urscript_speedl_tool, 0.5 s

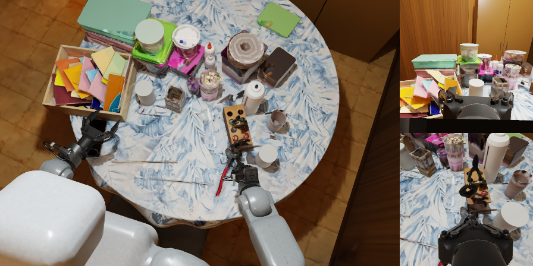R 146 1264 281, -6 81 58, 99 -1 13, 0. L -337 1193 446, 46 27 85, 88 -2 -47, 89. Camera 1391, 0 95 30, 100 0 0

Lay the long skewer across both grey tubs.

speedl(in_tool([-0.008, 0.080, -0.031, -0.15, 0.03, 0.17]), a=5) # right
rq_move(111) # right
speedl(in_tool([0.000, 0.000, 0.000, 0.00, 0.00, 0.00]), a=5) # left
rq_move(0) # left
